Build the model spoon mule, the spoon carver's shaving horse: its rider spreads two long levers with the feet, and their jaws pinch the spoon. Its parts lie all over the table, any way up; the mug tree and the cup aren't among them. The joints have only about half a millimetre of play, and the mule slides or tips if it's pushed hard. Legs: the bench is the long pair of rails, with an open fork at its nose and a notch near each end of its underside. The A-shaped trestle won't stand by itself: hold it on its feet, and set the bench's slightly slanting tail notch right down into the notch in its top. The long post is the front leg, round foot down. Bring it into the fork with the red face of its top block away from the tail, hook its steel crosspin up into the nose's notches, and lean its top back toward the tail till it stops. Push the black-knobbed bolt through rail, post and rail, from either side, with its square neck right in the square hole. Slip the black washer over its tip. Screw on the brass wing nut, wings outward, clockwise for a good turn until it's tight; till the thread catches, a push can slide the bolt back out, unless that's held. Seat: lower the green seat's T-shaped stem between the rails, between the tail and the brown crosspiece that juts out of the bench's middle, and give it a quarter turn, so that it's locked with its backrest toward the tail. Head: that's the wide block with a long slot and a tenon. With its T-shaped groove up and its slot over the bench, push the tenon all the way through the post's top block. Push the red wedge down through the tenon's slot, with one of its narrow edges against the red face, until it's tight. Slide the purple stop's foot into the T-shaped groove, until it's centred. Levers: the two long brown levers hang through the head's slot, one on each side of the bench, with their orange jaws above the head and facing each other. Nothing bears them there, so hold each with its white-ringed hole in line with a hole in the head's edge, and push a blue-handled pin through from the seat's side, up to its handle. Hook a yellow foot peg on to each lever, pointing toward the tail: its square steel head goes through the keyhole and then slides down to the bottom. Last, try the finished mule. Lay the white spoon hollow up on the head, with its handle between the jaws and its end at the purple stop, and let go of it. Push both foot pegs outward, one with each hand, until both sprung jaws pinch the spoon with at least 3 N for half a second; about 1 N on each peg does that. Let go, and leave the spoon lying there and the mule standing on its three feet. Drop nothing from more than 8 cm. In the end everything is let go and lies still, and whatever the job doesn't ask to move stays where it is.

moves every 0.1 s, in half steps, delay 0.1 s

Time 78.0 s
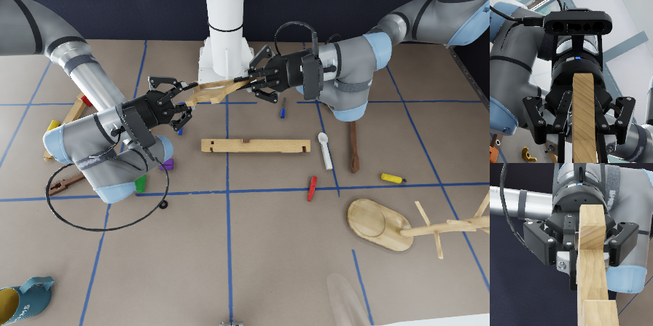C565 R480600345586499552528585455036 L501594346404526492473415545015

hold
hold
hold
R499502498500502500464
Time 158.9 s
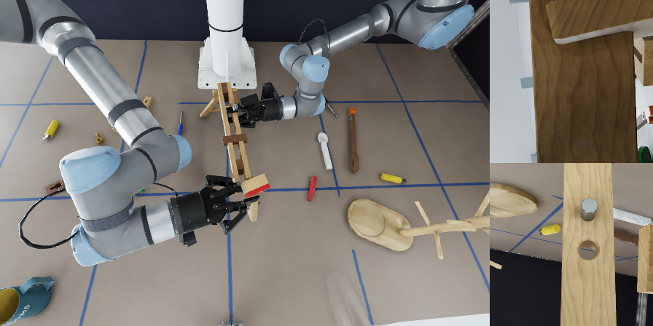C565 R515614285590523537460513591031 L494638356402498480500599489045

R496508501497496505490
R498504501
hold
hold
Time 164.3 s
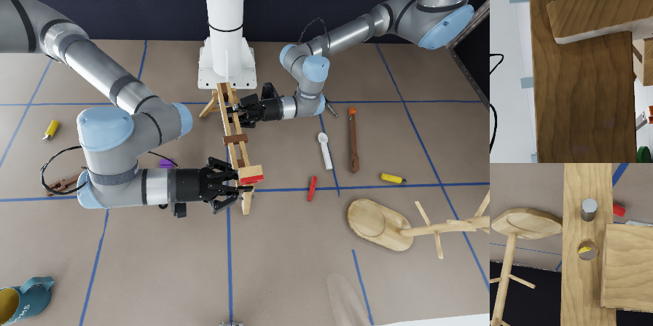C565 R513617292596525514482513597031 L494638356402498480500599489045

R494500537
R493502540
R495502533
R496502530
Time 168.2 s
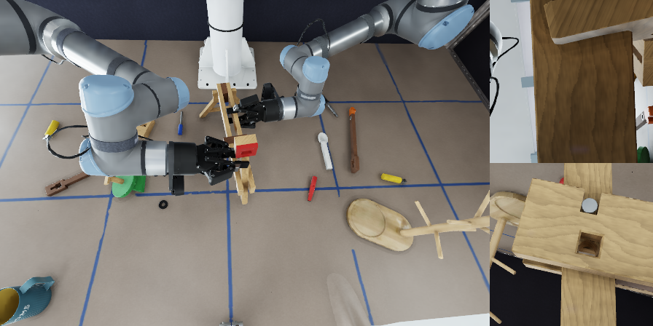C565 R511615306596525513481526595031 L494638356402498480500600491045

R503510495
R503510495 L501504498
R503510495 L501504498502500501490
R503510495504500501490
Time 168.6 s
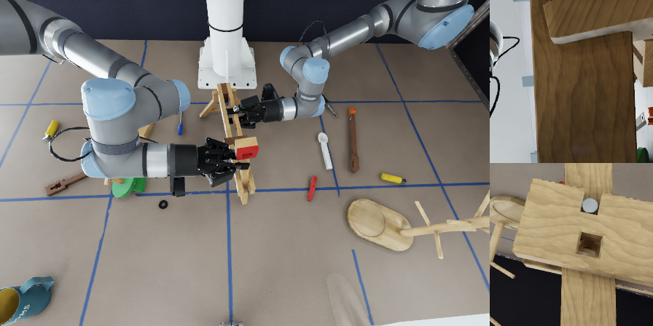C565 R511616305596526513480524595031 L494639356402497480499600492045

R501508496
R501506498
R501506498
R501506498503500503490 L499500498502500501490
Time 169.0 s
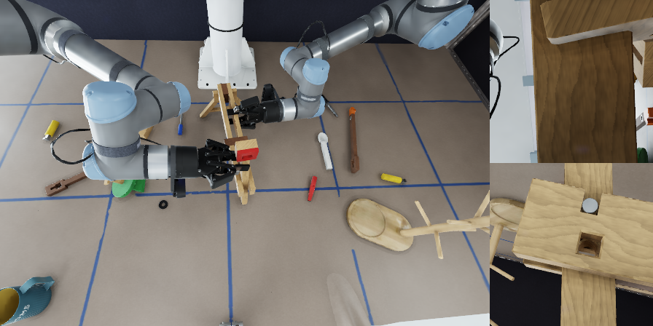C565 R511617305596526514480523595031 L495639356402497480499600493045

R503508497
R503508497 L499500498
R501506498
R501506498 L499500498
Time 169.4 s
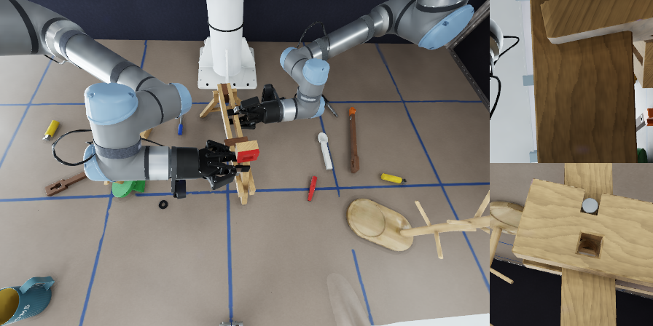C565 R511618304595526514480522595031 L495639356402497480498600494045

R501506498 L499500498
R501508498502500501490 L501502498
R501508498 L501502498502500501490
R501508498502500501514
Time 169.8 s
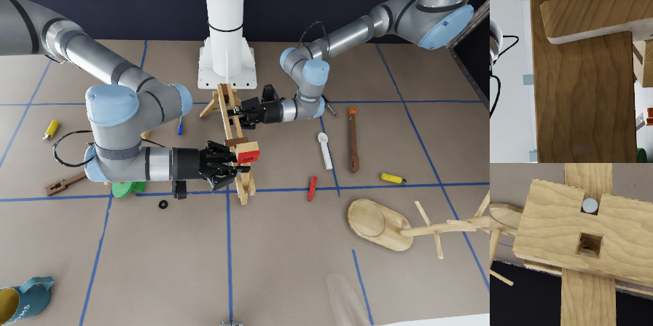C565 R511619304595527514480522595031 L495640355402497479498600494045

R499506498502500501511
R500504500502500501511
R500502500502500499511
R500500500500500500506
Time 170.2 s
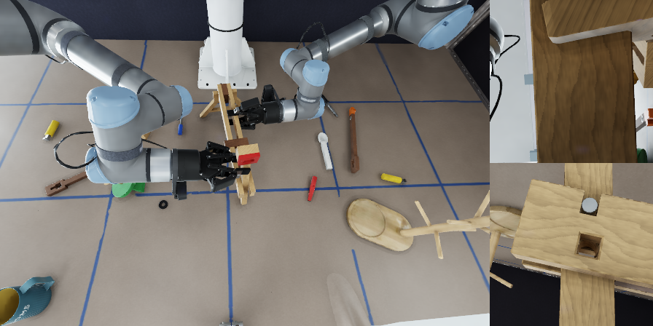C565 R511620304595527514480521596039 L495640355402496480497600495045

hold
hold
hold
hold
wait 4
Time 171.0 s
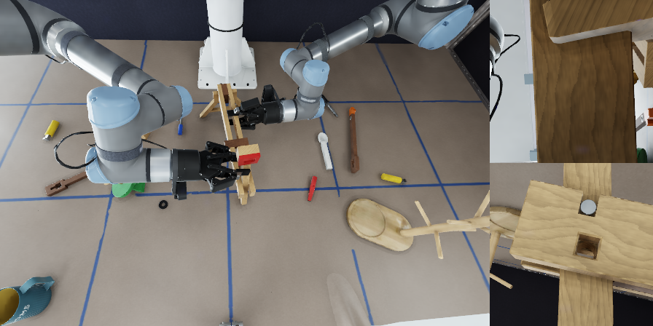C565 R511620304595527514480521596042 L495640355402497479498600495045

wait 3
L499502504
L498506507
L498508509
L497510509
L497510509
L498512509
L498510507
L499508504
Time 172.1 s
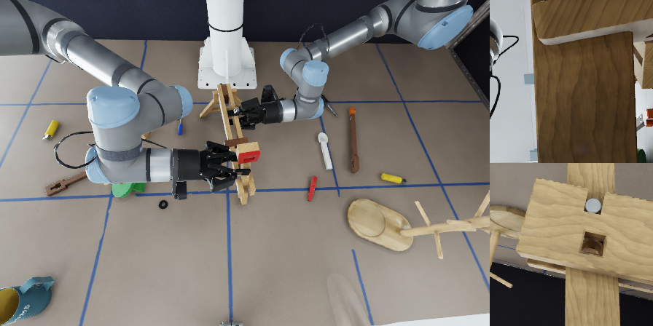C565 R511620304595527514480521596042 L494640356402496479497600495045

L499508504
L501508502
L500508500
L501508502
L499508504
L500508506
L500508506
L498506509
L498506509
L499504511
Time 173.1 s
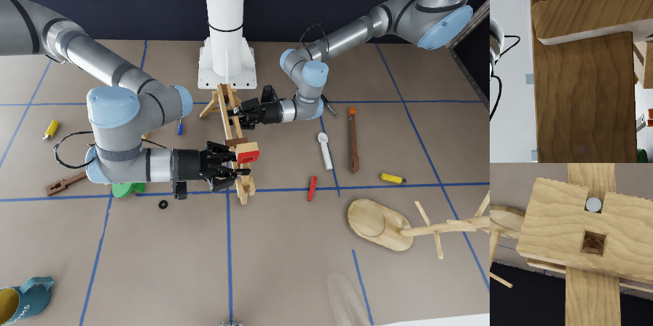C565 R511620304595527514480521596042 L494640356402496479497600495045

L499502511
L500500508
L500500506
L500500506
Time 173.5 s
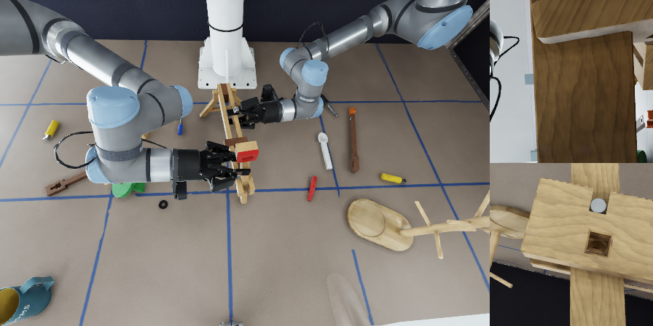C565 R511620304595527514480521596042 L494640356402496479497600495045

L499500504
L499500504
L499500504
L497500505
L499500502
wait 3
R493498498 L499500502500500500521
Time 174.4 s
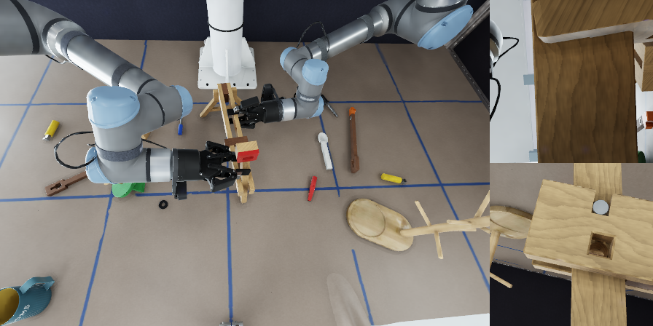C565 R511620304595527514480521596042 L494640357402497479498600495045

R487496498 L499500502500500500521
R478494496 L499500502500500500521
R474492495 L498500501500500500521
R471492494 L499500498500500500521
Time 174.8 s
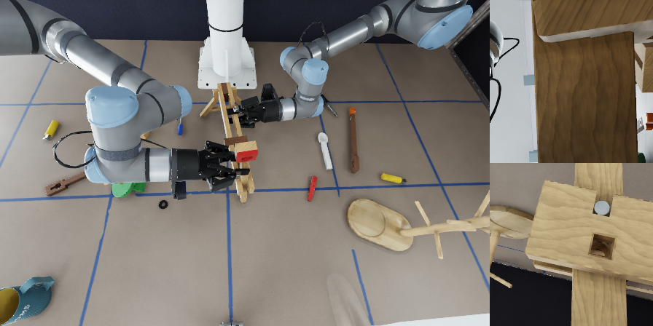C565 R511619304595527514480521596042 L494640357402497479498600495052

R476492497 L501500496500500500506
R476494497
R478494496
R478494496
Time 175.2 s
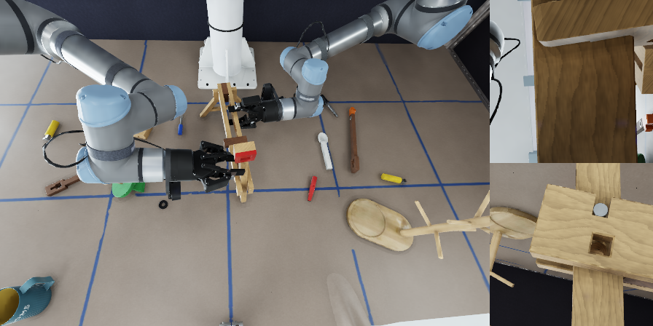C565 R508619303595527514480521596042 L494640357402497480498600495066

R480494497
R480494497
R485494498
R485494498
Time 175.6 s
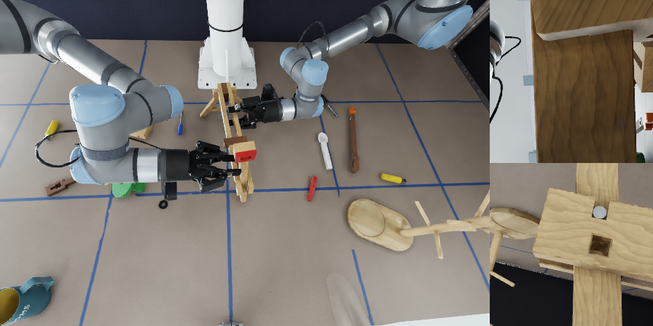C565 R506618303595527514480521596042 L494640357402497480498600495066

R487496498
R487496498
R487496498
R487496498
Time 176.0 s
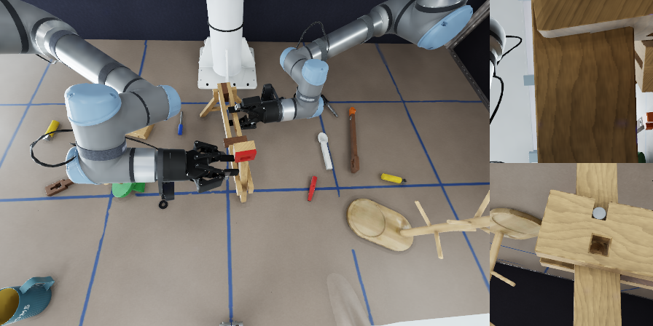C565 R504618303595527514480521596042 L494640357402497480497600495066

R489496499
R489496499
R489496499
R491496498
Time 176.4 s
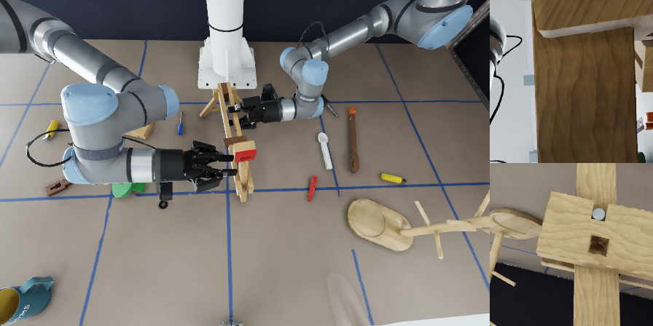C565 R503617303595527514480521596042 L494640357402497480497600495066

R491496498
R491496498
R489496499
R489498499
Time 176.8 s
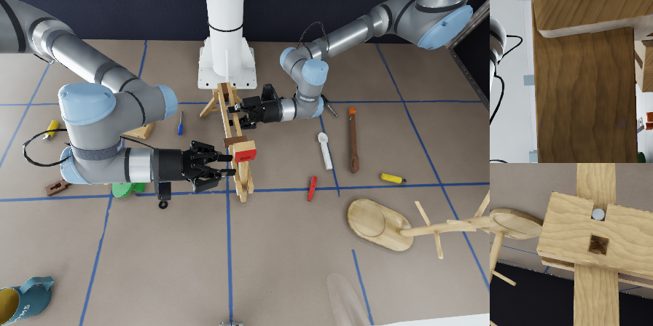C565 R502617302595527514480521596042 L494640357402497480497600495066

R489498499
R491498498
R491498498
R494498500
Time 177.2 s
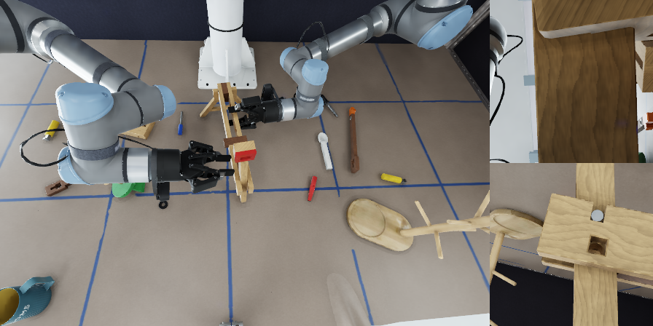C565 R501617302595527514480521596042 L494640357402497480497600495066

R496498499
R496498499
hold
hold
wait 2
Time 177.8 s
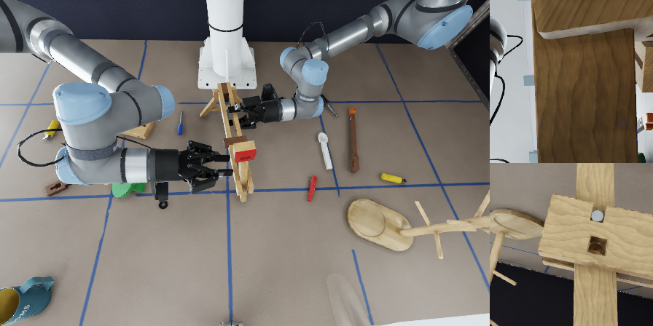C565 R501617302595527514480521596042 L494640357402497480498600495066

L542504508
L618508523
L654504533
L636502528
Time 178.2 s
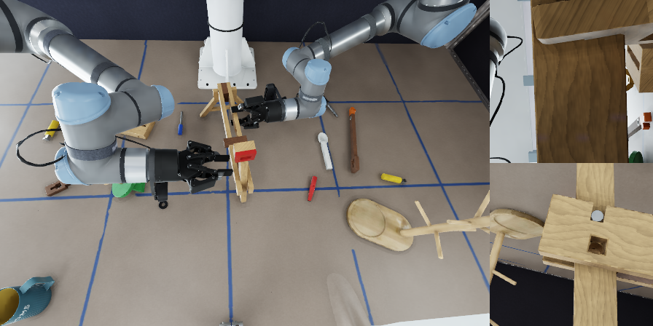C565 R501617302595527514480521596042 L499641358402497480498600495066

L597498519
L555496511
L528496504
L512498498
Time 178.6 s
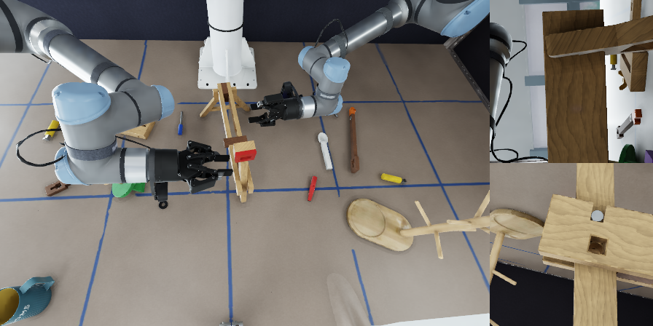C565 R501617302595527514480521596042 L513641361402497480498600495066

hold
L493500496
L489500497
L489500497
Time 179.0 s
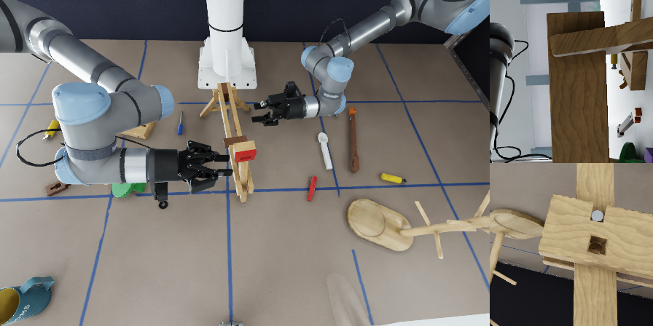C565 R501617302595527514480521596042 L515641361402497480497600495066

L489502499
L494502500
hold
hold
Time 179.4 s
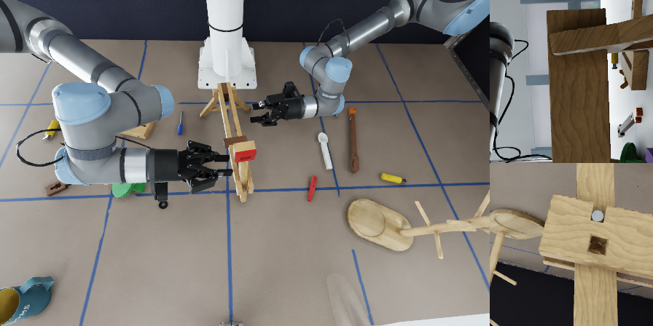C565 R501617302595527514480521596042 L514641361402497480497600495066

hold
hold
hold
hold
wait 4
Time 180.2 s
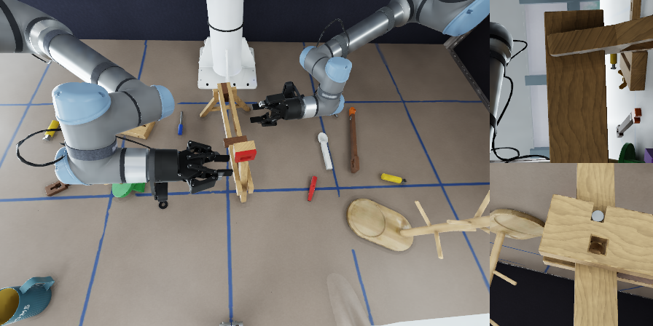C565 R501617302595527514480521596042 L514641361402497480498600495066

hold
L501496496496498501500
L504486486492494502500
L512470471483486507500
L522452454474476510500
L535430435463466515500
L549410419455456518500
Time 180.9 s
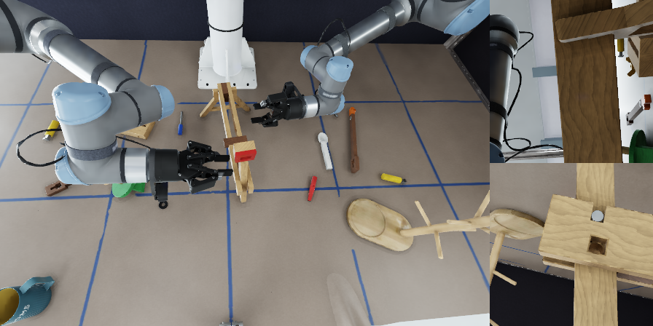C565 R501617302595527514480521596042 L515638358403493475495599489066

L568392407447446518500
L588378397443436519500
L611368390441426518500
L635362387441416518500
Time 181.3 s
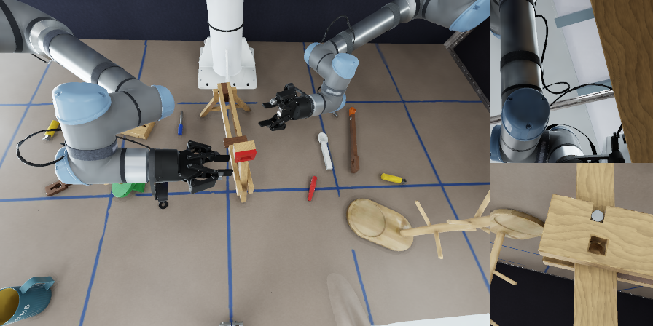C565 R501617302595527514480521596042 L522626348412478458492594467066

L656360387444408515500
L679366393449402511500
L696376400457396509500
L711390410466394504500
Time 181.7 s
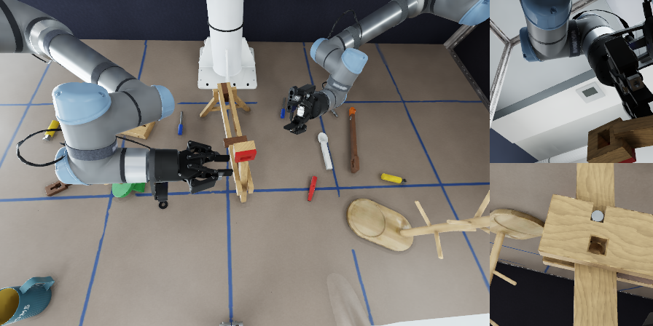C565 R501617302595527514480521596042 L540609334433460437503583444066

L718408420476394503500
L720428434487396500500
L718446446497400497500
L707466459505406496500
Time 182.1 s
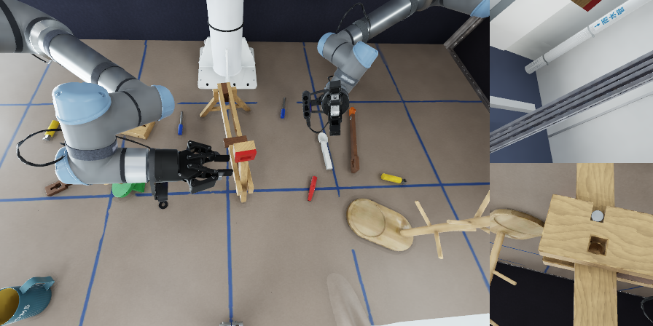C565 R501617302595527514480521596042 L565597324466450420527576441066

L694482471513414496500
L676496481517422495500
L653506488522434496500
L627512493522444496500
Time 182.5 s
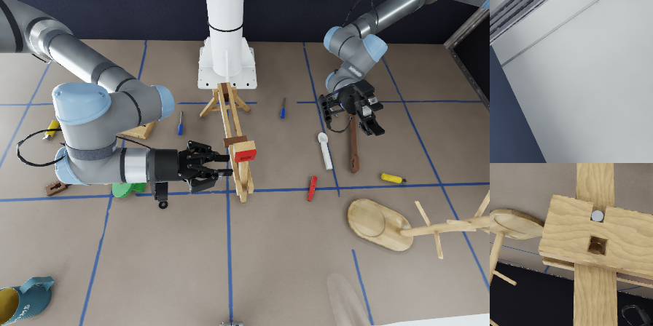C565 R501617302595527514480521596042 L589594320497454411548577458066

L601514497520456496500
L573512499514470498500
L546508501510480499500
L527504500506490498500
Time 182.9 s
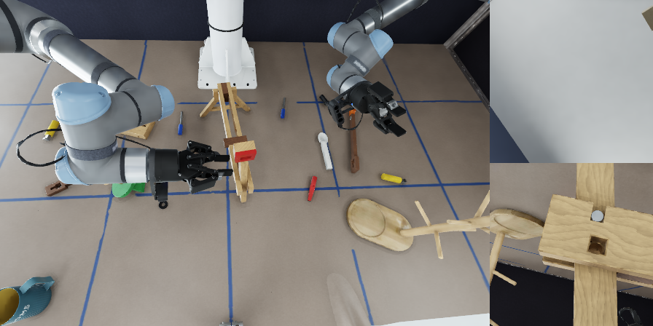C565 R501617302595527514480521596042 L602595320515461409555579475066

L515502500502494499500
L508500498
L504500499
L504502499
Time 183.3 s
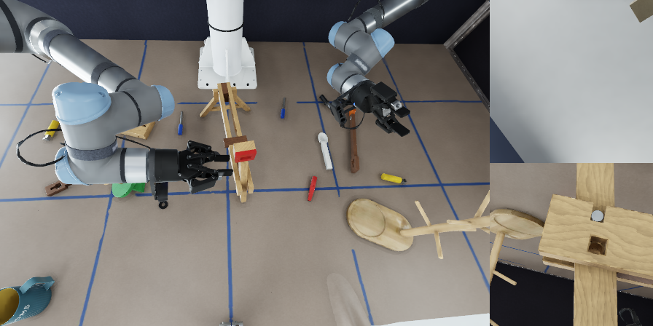C565 R501617302595527514480521596042 L604595320517462409556580478066

hold
hold
L506502498
L515504500504494499500
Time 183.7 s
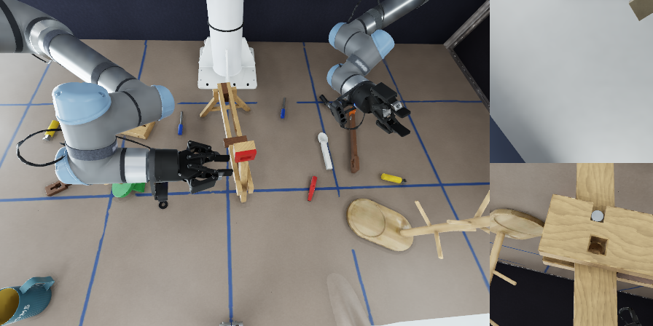C565 R501617302595527514480521596042 L604596320518462409557579478066

L530508502508488500500
L549516504516480497500
L567524509522472498500
L586534514530464497500
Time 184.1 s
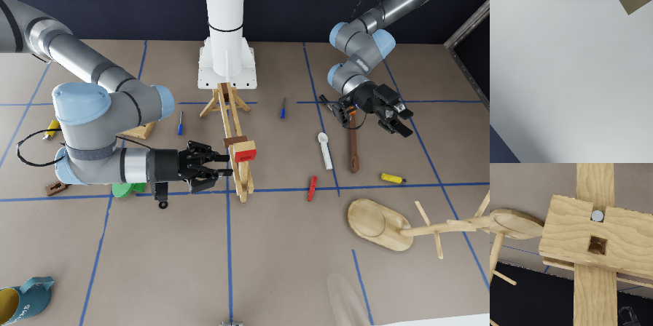C565 R501617302595527514480521596042 L608597320522465409558580483066

L600548520541458496500
L609562528549454496500
L609578538560454497500
L606592548570456498500
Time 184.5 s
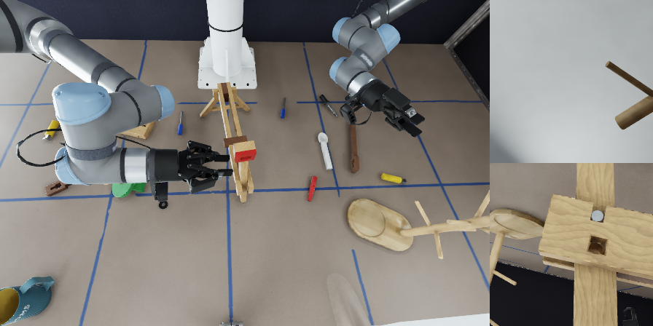C565 R501617302595527514480521596042 L618601321535476409560580502066

L597608561581460499500
L584620573592468500500
L566630587598476500500
L543634602605486502500
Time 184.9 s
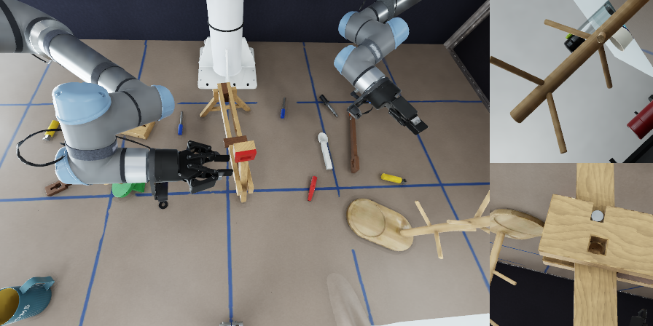C565 R501617302595527514480521596042 L632615328553506415557571541066

L518636616610498505500
L494632627613508508500
L470624638612520513500
L448612647611530517500
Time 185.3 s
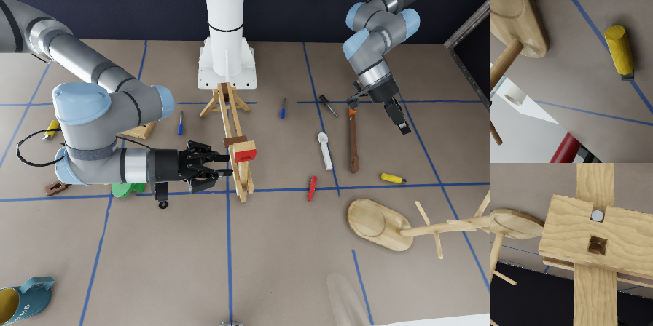C565 R501617302595527514480521596042 L636631341555543429554546570066

L429596653606540521500
L413578655601546524500
L404558656593552526500
L399540653585556527500
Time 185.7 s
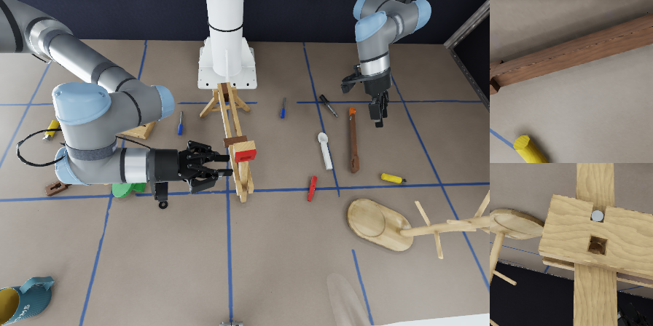C565 R501617302595527514480521596042 L629644359542575449562517576066

L400524647576556530500
L403510637567556528500
L411498622556550527500
L423492606545544524500
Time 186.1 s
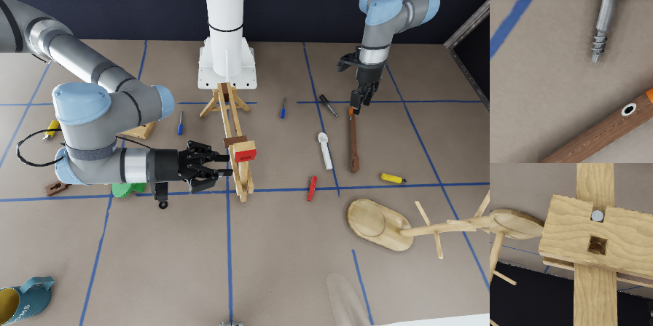C565 R501617302595527514480521596042 L618649376523593470578501563066

L438488585535536521500
L454488564525526515500
L471492542515518510500
L482494524510510505500
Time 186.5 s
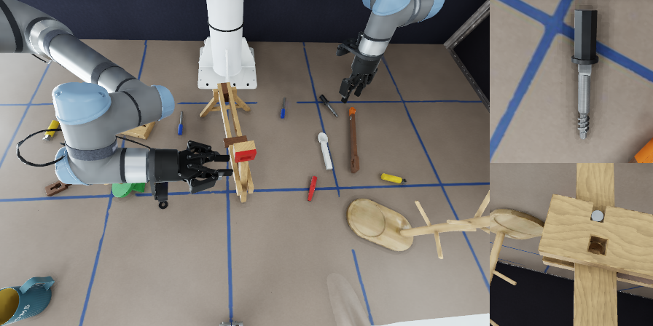C565 R501617302595527514480521596042 L610648387510598483587500550066

L491496513505506503500
L494498508
L497498505
L499498502
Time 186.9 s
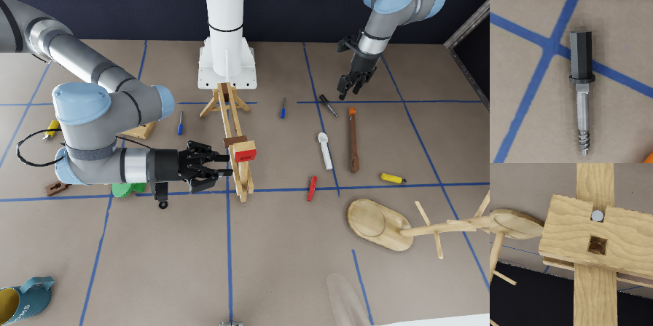C565 R501617302595527514480521596042 L608647389508599485589500546066

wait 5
L492542515500496500500
L477620551501490502500
L471658571499488502500
L473640562499490502500
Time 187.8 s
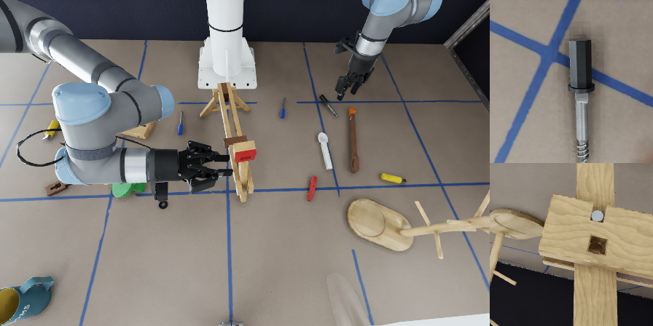C565 R501617302595527514480521596042 L608652392508599486588499548066

L481600547499494502500
L488556529
L493528512
L495514506
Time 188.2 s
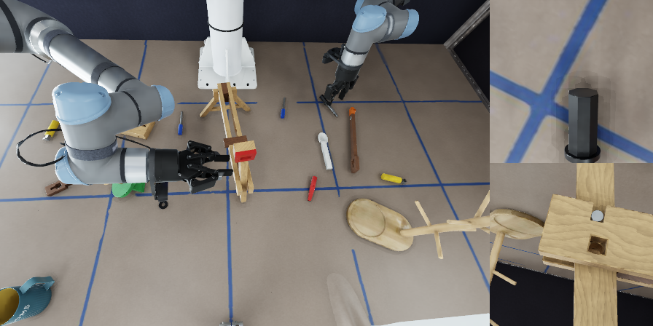C565 R501617302595527514480521596042 L605666398508599486586500551066

L496506501
L496504499
L498500499
hold
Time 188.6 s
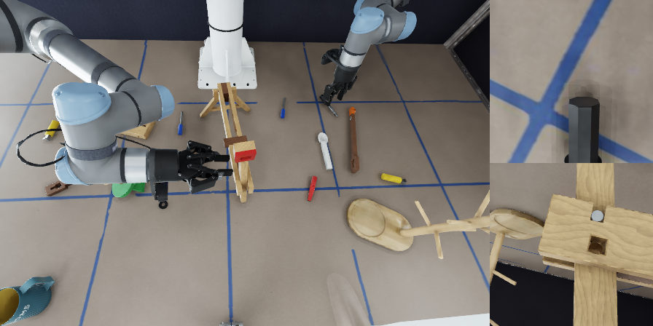C565 R501617302595527514480521596042 L605667399508599486586501551066

hold
hold
hold
L501504498500500500465
L501510498500500500465
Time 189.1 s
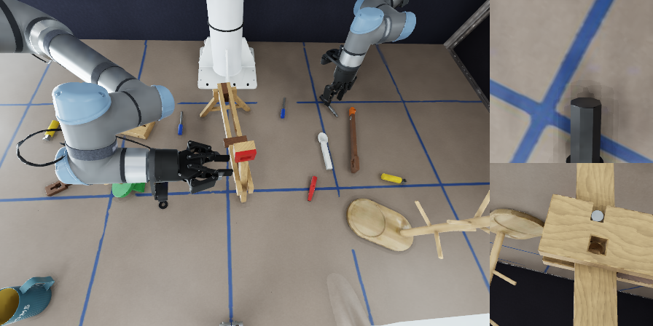C565 R501617302595527514480521596042 L605667399508599486586501551066

L503518497500500500465
L503526497
L503532495500500500473
L505534494500500500490
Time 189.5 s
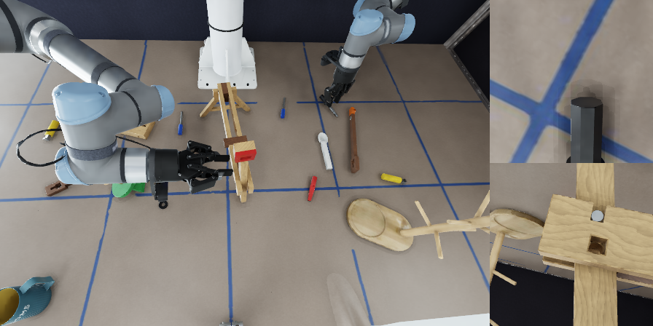C565 R501617302595527514480521596042 L605669398507599486586501551036

L503530495
L503524497
L503518497
L501516498
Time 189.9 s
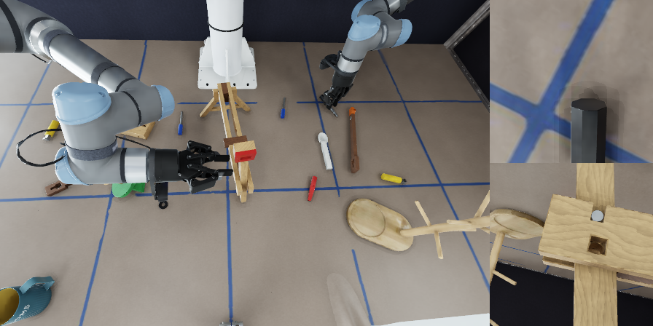C565 R501617302595527514480521596042 L605672398507599486586501550031

L501510498
L502508499
L502504499500500500469
L502504499500500500469
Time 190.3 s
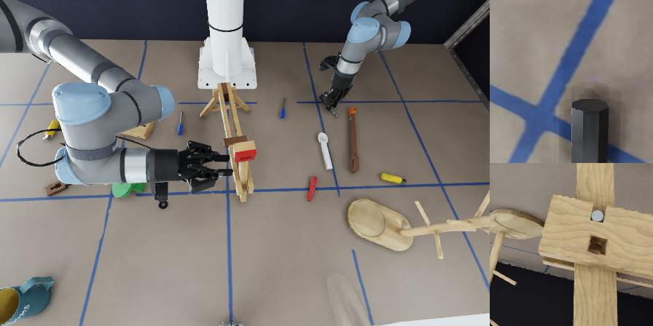C565 R501617302595527514480521596042 L605674398507599486586501550031

L500502500500500500469
hold
L500502500500500500477
L500502500500500500489
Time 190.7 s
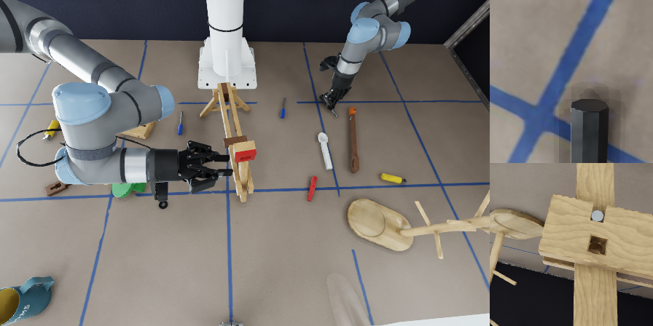C565 R501617302595527514480521596042 L605674398507599486586501550011

L500500500500500500489
L500500500500500500489
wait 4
L501494502
L501488502
L501480502
L501476502
L502474501
L502478501
